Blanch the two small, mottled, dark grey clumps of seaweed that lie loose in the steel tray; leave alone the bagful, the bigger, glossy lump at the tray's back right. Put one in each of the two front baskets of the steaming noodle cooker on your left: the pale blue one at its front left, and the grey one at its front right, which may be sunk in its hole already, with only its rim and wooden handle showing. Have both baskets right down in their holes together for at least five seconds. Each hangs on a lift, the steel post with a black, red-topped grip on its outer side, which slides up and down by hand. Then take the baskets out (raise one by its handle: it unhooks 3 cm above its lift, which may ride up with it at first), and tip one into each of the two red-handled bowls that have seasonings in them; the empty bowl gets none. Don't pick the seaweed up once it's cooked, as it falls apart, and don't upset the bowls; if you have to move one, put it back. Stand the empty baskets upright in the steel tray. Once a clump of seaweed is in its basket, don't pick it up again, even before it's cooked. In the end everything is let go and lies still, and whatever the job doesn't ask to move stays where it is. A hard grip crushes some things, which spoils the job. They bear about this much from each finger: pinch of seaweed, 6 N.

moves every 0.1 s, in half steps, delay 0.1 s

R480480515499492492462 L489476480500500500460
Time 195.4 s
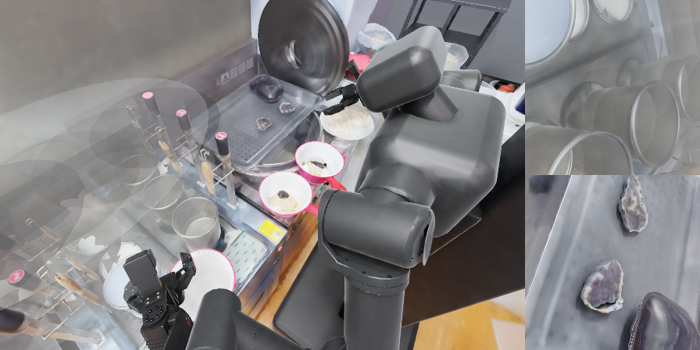C551 R562660479421558519525503597108e633649392 L431658307458558570587502550108e535641247

R459460533496486483462 L477452460500498498460
R422446551502476470466 L459420434498496498460
R398450560506470458481 L452402422498496498460
R393472553512468455500e468384681 L443392417498494500460
R402494547514470458500e450388640 L443394419498492498460
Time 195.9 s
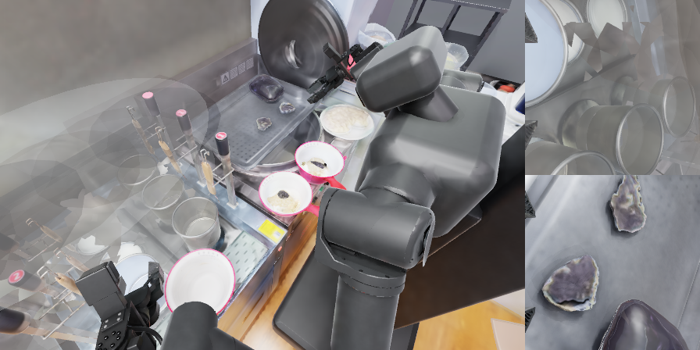C551 R546652488435575506508499600071e631636423 L424642294459560569586499551055e524634241

R423518531510476459500 L436394424498492498460
R436522527512480461500 L432394428498492500465
R455524520505472462500 L422398436498490498478
R469522518499464462500 L415402443498488498492
R489510523496472469500 L412406453496488497500
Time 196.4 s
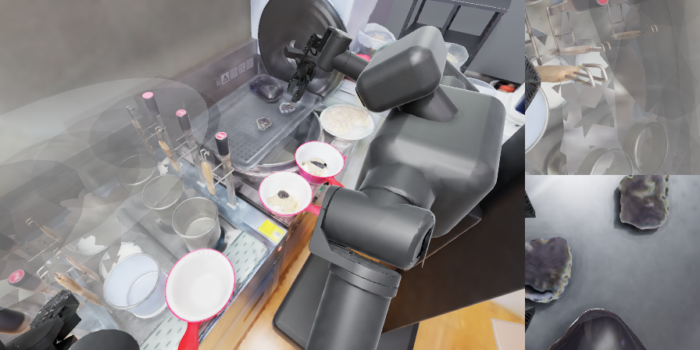C551 R530658494464593499482494598071e617615445 L407616276456562565582499557000e505614234

R498500516495480479500e462448527 L411410459496488497500
R499496510497492490500e487460518 L430430468496490499500
R501494508 L451450473498492500500
R500498502 L476504486498496498500
L491544495
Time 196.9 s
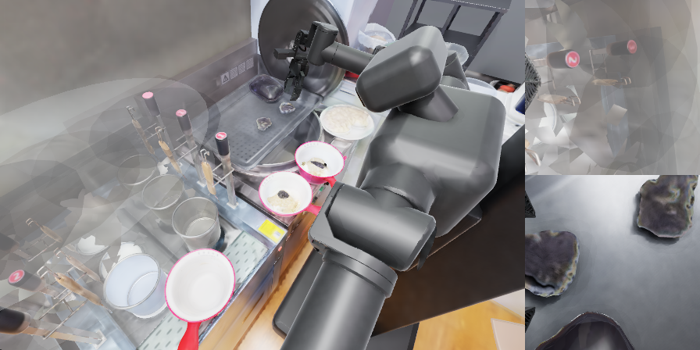C551 R529659497477597493470500595071e610606451 L390599268452564559577500563000e493594234

L500576500496500497500
Re509482507 L502582502
Re509478507 L502594502497500495500
R503496505 L504610501495500493500
L504614501495500493500
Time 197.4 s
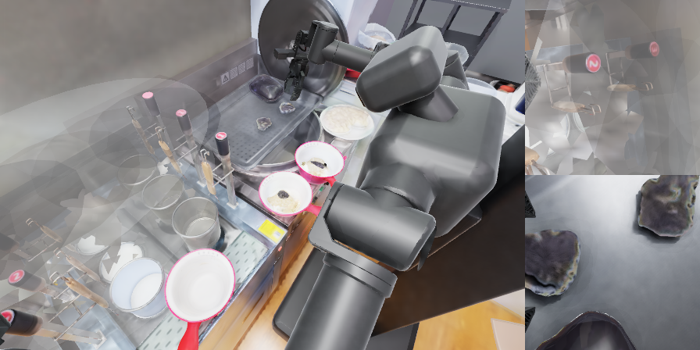C551 R530659497477597493470500596071e610604451 L389616268452566558577501564000e495603234

L504614501497498493500
L504596501497498493500
L506576499
Re507484505 L504556499
Re507482505 L504552499
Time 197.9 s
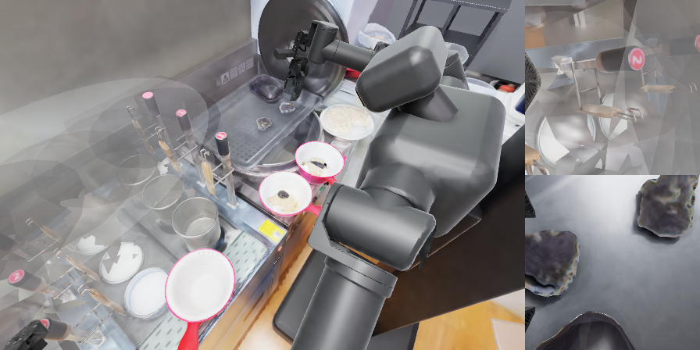C551 R529659497477597493470500595071e611603451 L389637268453568556577501564000e498611236

R502496502 L504538499
L504528499
L504520499
L504518499
L504498499
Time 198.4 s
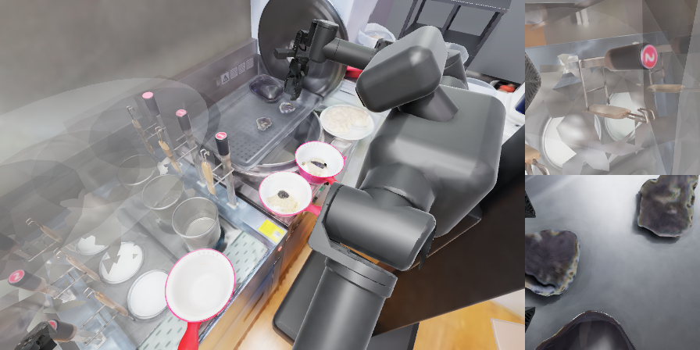C551 R529659497477597493470500595071e611602452 L389641268453568556577501564000e499614236

L505478497
L502480498
L498488500
hold
hold
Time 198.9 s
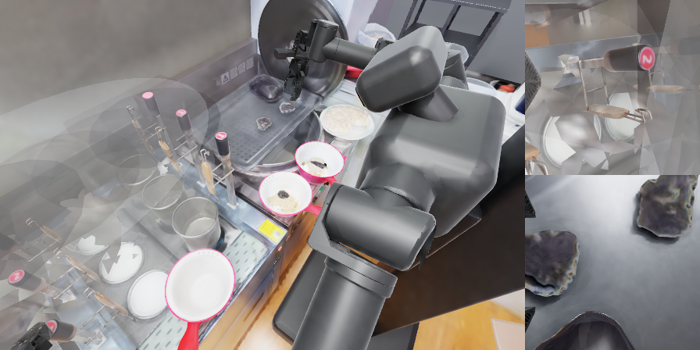C551 R529659497477597493470500595071e611602452 L389639268454569555576500564000e499612236

R503532496500492502500 L512468502504504501508
R505564495500486502500 L524434503508510499500
R503580490498492498500 L542408532514518502500
R493574491 L556404561516524502500
R487556490498500500495 L567418584518526501500
R493544493498500500495 L567428596516526500500
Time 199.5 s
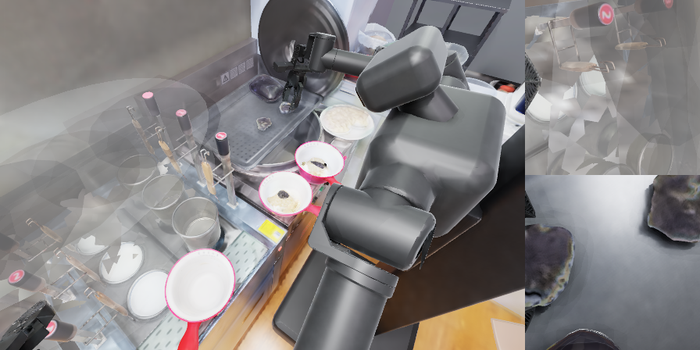C551 R528673496477597492465499594070e611606450 L399621277463563569585493552000e499609234

R497524495498500500495 L570440605516528502500
R499510496500500500495 L572444607516530504500
R498502498500500500495 L573452609514530502500
R500502498500500500495 L573454611514530502500
R500502500500500500495 L575456612514532504500
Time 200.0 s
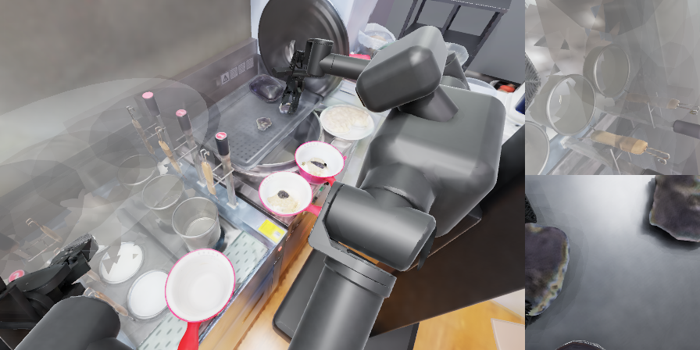C551 R528677495477597492465500594063e610608450 L418607303482552584595488528000e497611237

R500500500500500500495 L575458612512532504500
R500500500500500500495 L575458612509534505500
R500500500500500500495 L577458610509534505500
L579458608507534507500
L582460607507536507500
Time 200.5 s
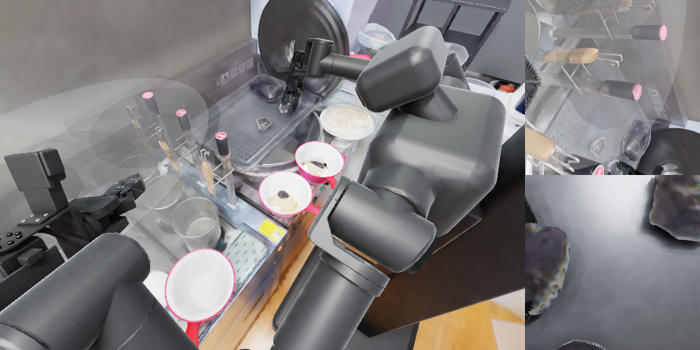C551 R528677495477597492465500594057e610608450 L437597331507543590599489498000e491612243

L586464607505538509500
L586466605503536508500
L590472606501536510500
L594480604498536512500
L591508596494532513500
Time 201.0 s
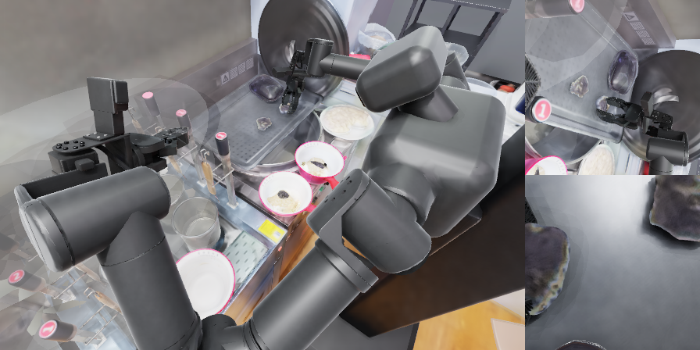C551 R528677495477597492465500594057e610608450 L458589358532542585594496467000e480609255

L585532587488526512500
L555554556487514508500
L530560529489506507500
L509566509491498505500
L504566503493496503500
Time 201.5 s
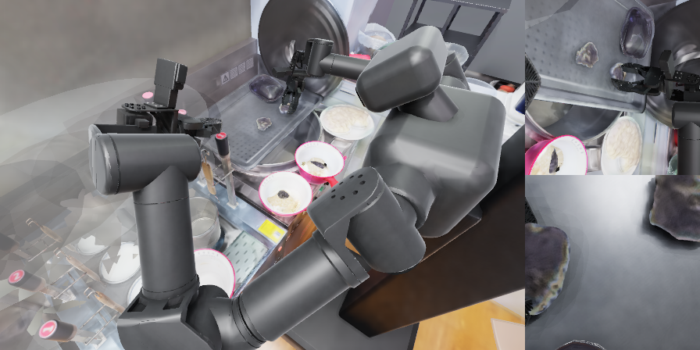C551 R528677495477597492465500594057e610608450 L472599373539552576589500454000e475609264

L502578498493494503500e522520471
L501586496493490503500e529524468
L503602496492488501500
L502606498492486499500
L502606498494486499500
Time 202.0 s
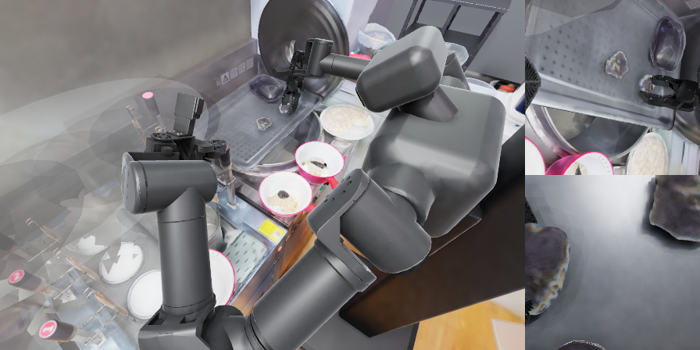C551 R528677495477597492465500594057e610608450 L472619373532556576592501461000e481615258

L504604499494486499500
L505586497496488497500
L507566495496490497500
L507548495498492498500
L507542497500490498500
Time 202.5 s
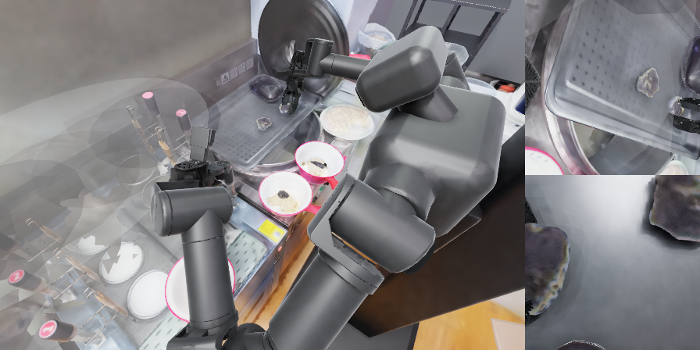C551 R528677495477597492465500594057e610608450 L472638373523558578596500472000e490623254

L505530497500494498500
L505522497
L505520497
L503522494
L503502494494500497500
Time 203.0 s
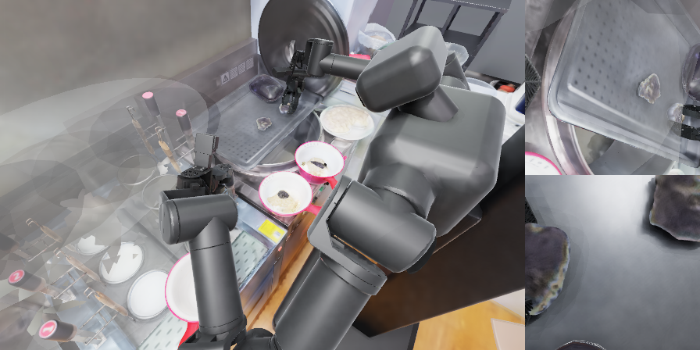C551 R528677495477597492465500594057e610608450 L472641374520556580597502474000e493625252

L503482494494498497500
L503484496e492502511
L500486502
hold
hold
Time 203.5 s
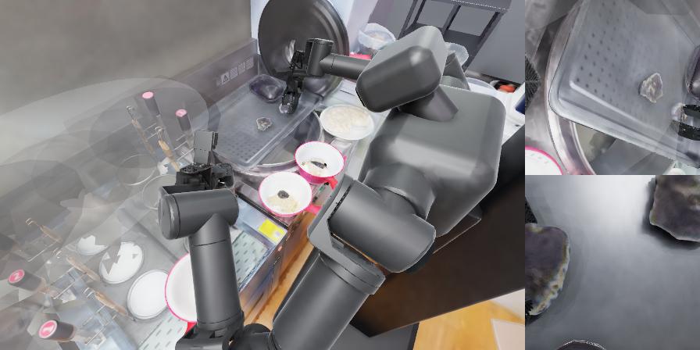C551 R528677495477597492465500594057e610608450 L472639373520558579597500475000e492625254

hold
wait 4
R498470498 L497474490502502500534
R497440495500498500500 L493446479502504498534
R469416475514492514500 L495418495510508497526
R447412450525486524500 L500402516517512496510
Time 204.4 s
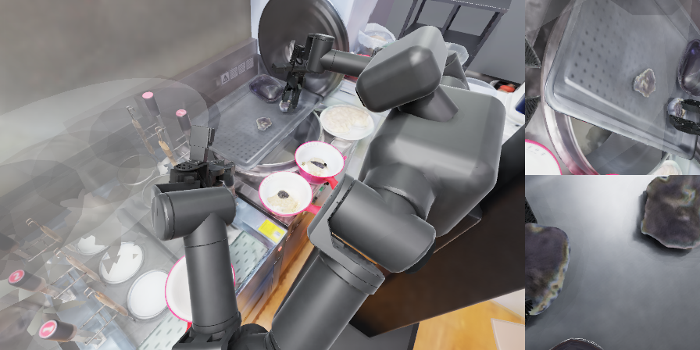C551 R526669494476597493464498593057e612607450 L473632371523557579596499472028e490624255

R431430417532480533500 L511444562519512493500
R424448406537480538500 L520490600520512491500
R428466393537480540500 L536524614516512488500
R429470387536480542500e534566460 L533528610514510490500
R436476382534482545500e536576449 L528526585509508493500
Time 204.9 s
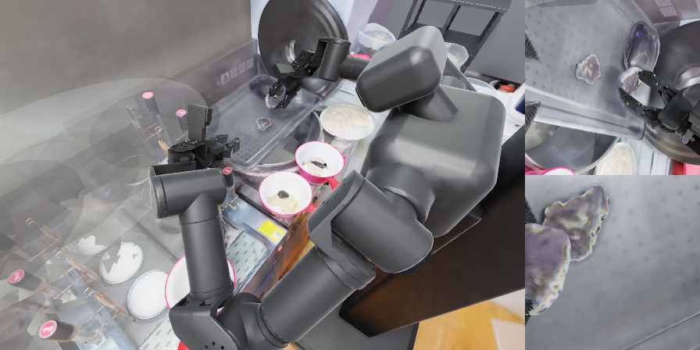C551 R507653475445582517459456580057e622612446 L477625390535542584593498463033e486628268

R441480376532482547500 L520520561505504495500
R453480376532484547500 L510510530
R457480375529484549500 L503504510
R464484372525484550500
R472484373523484550500
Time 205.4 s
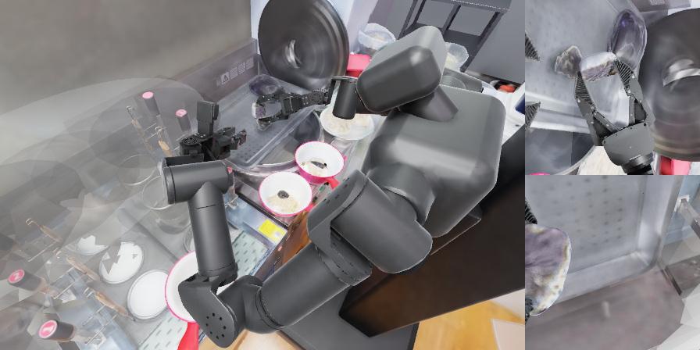C551 R492642447413540529480418554057e630627433 L480627400538538584592496460033e487632277

R479486380522486546500
R483488391520488543500e508544441
R488494415514490532500e503536454
R494502441507492521500
R498500471505496511500
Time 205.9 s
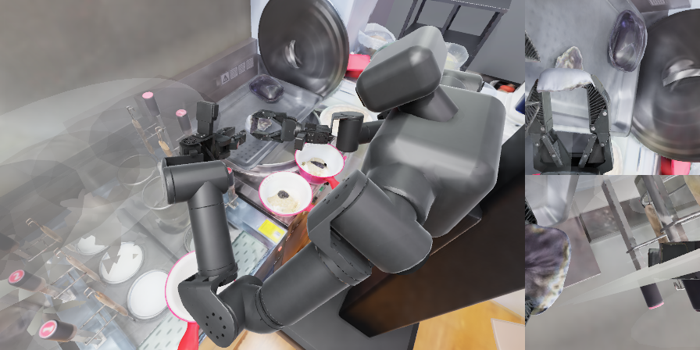C551 R487636422403498523510407536057e634637421 L480628400538538584592496460033e487632277

R499506490
hold
hold
hold
L511510524
L521520548498500502500
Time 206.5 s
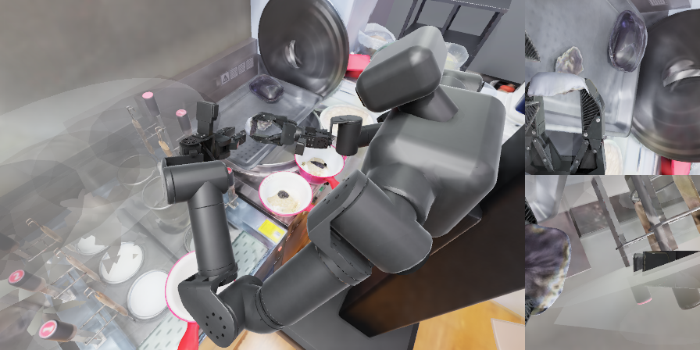C551 R487636420403496522512407535057e634638420 L480628401538538585592497461033e487632278

L534522559496502501500
L534520559496502501500
L527518550498502500495
L523518540498502500495
L511512522498502500495
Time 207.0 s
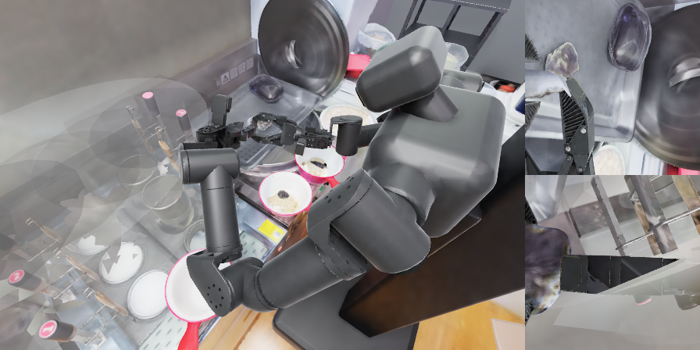C551 R487636420402496522512407535057e634638420 L487633414538540583592497460032e487634288

L505504507500500500495
L498500500500500500495
L500498500500500500495
L500498500500500500495
L500500500500500500495
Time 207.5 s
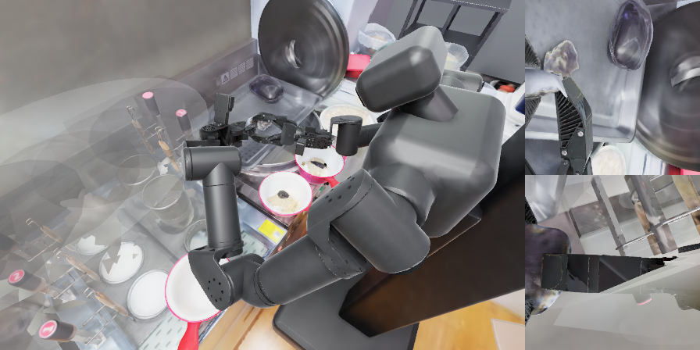C551 R487636420402496522512407535057e634638420 L487634416538541583592496460025e487634290

L500500500500500500495
L500500500500500500495
L500500500500500500495
hold
hold
